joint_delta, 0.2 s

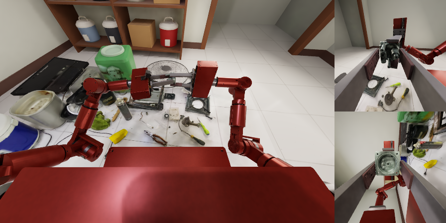R joints 141 -100 -76 -70 70 94 27, 516 -26 471, 14 99 -5, 0 -5 -100, 44. L joints -119 -94 116 -98 -78 57 48, 523 -11 472, 14 -99 6, -99 -14 -1, 38. Torso joints 18. Base. Camera 116 2 780, 59 0 -81, 0 -100 0

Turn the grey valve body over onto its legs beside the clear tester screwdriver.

R500501499500501499500456 L500498500500498500501462 B500500500
